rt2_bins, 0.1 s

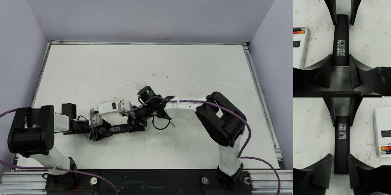R 230 85 38, -15 79 -59, 98 17 -2, 34. L 221 177 18, 17 -93 -31, -98 -18 1, 40. Camera -164 12 939, 51 0 -86, -1 -100 0

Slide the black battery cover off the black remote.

0 126 123 119 122 131 126 160 128 128 128 128 128 128 255
